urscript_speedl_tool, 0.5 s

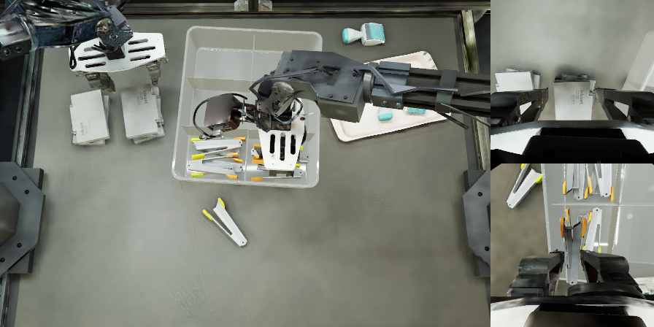R 50 753 217, 0 99 -17, 7 17 98, 19. L -214 784 360, 0 100 2, 98 -1 19, 64. Camera 850, -1 97 26, 100 1 0

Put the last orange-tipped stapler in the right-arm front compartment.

speedl(in_tool([0.002, 0.007, 0.101, 0.00, 0.00, 0.00]), a=5) # right
rq_move(255) # right
speedl(in_tool([0.000, 0.000, 0.000, 0.00, 0.00, 0.00]), a=5) # left
rq_move(0) # left
